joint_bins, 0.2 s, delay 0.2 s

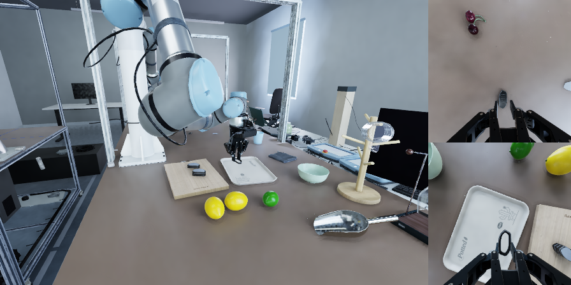R joints 44 -81 104 -78 118 133, 444 -389 80, 0 -1 -100, -97 -22 0, 31. L joints -39 -89 -105 -115 -116 -121, 379 441 46, 0 0 -100, 86 -51 0, 33. Camera 49 -1247 464, 29 91 -31, 95 -31 0

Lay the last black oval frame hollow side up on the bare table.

128 128 128 127 128 128 1 128 128 128 128 128 128 98
